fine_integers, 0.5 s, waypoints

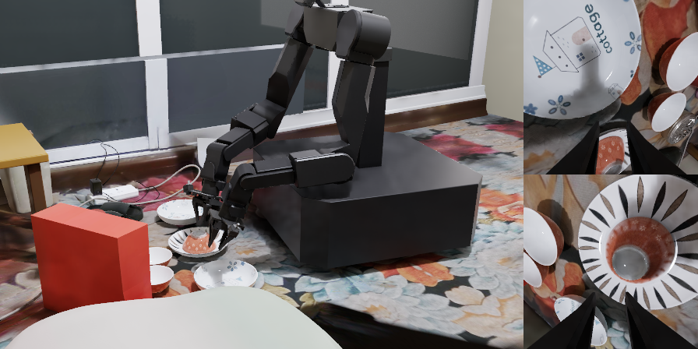R 543 9 102, 32 25 -91, -73 -55 -41, 33. L 542 174 102, 40 -2 -91, 91 -5 41, 29. Base. Camera 883 1716 895, -28 -90 -34, -95 30 0
54279,863,10206,-24609,12349,-2564,3262,54155,17403,10235,20381,19321,4067,2939,0,0,0

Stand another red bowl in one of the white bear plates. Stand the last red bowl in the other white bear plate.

54260,887,10206,-24597,12361,-2546,3356,54155,17403,10235,20381,19321,4067,3028,1373,183,0
